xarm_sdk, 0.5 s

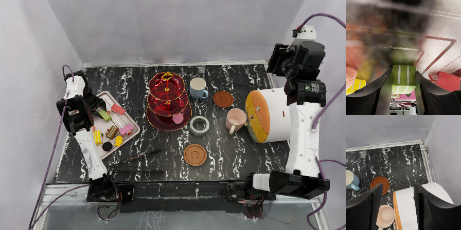R 379 -361 408, 94 -13 -32, -14 -99 0, 48. L 407 404 14, -11 -15 -98, 80 -60 0, 29. Camera -161 9 965, 50 2 -86, -1 -100 -3
right.set_servo_cartesian([378.9, -360.6, 408.1, -179.8, -71.4, -8.2])
right.set_gripper_position(434)
left.set_servo_cartesian([407.2, 404.1, 13.9, 179.9, 10.4, 53.5])
left.set_gripper_position(257)

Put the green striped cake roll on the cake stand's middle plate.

right.set_servo_cartesian([378.9, -360.3, 407.9, -179.8, -71.3, -8.2])
left.set_servo_cartesian([406.2, 393.4, 62.4, 178.8, 11.7, 55.2])
left.set_gripper_position(0)
